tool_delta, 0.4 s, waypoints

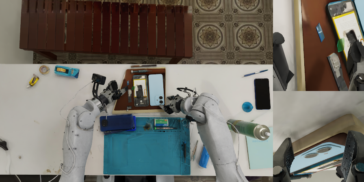R 150 843 -13, -44 90 6, -55 -22 -80, 58. L -79 820 74, 64 49 59, 73 -62 -28, 66. Camera 862, 0 100 6, 100 0 0

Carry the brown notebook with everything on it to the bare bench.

R496503505500500500499 L497506503500500500499
